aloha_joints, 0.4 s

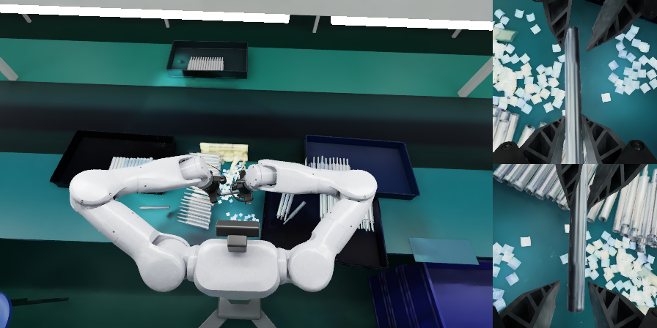R joints 11 -50 -19 -118 48 43 31, 345 20 116, 15 40 -91, 94 23 25, 24. L joints 140 39 -131 -123 -80 43 -21, 329 101 119, 8 -31 -95, -97 -25 0, 15. Camera -124 -16 1130, 52 0 -85, 3 -100 2
[2.447, 0.684, -2.286, -2.149, -1.401, 0.748, -0.366, 0.18, 0.198, -0.870, -0.328, -2.060, 0.839, 0.746, 0.536, 0.29]

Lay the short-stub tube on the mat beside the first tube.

[2.233, 0.463, -2.007, -2.187, -1.098, 0.647, -0.602, 0.00, 0.340, -0.793, -0.445, -2.024, 0.694, 0.518, 0.781, 0.29]
